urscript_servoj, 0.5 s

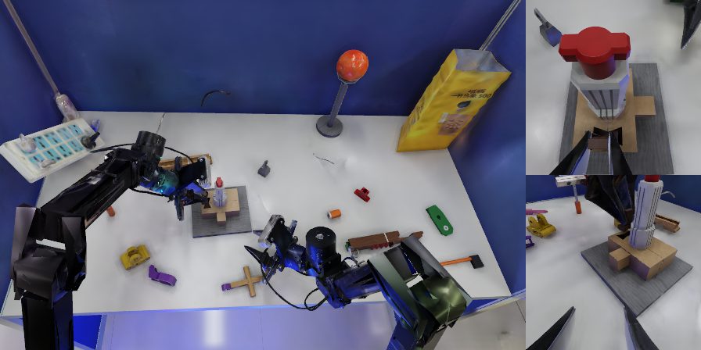R joints 26 105 27 55 -33 -15, 322 -53 54, 47 81 -34, 87 -50 0, 40. L joints -16 123 94 -38 42 62, 439 67 71, 8 -71 -70, -99 -10 -1, 14. Camera -2 9 853, 54 -10 -84, -6 -99 8
servoj([0.4464, 1.8336, 0.4679, 0.9653, -0.5741, -0.2614]) # right
rq_move(138) # right
servoj([-0.2772, 2.1460, 1.6427, -0.6619, 0.7263, 1.0778]) # left
rq_move(216) # left

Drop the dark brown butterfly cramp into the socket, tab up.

rq_move(136) # right
servoj([-0.2812, 2.1552, 1.6405, -0.6493, 0.7431, 1.0761]) # left
rq_move(255) # left
